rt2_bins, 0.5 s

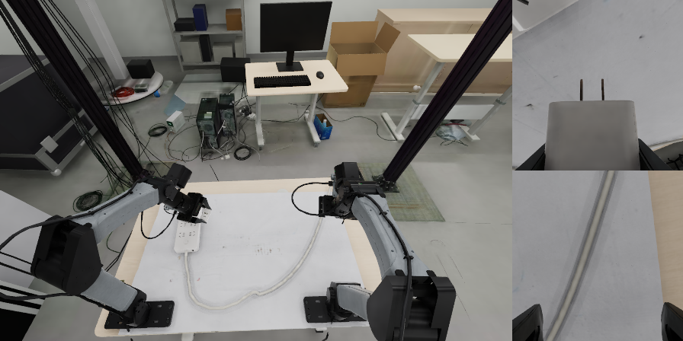R 265 -332 151, 33 -7 -94, -15 -99 2, 74. L 290 125 108, 7 -48 -88, 92 -31 25, 47. Camera -104 -65 803, 66 0 -75, -2 -100 -1

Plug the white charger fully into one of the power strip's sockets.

0 128 128 128 128 128 128 61 135 161 124 103 163 164 251
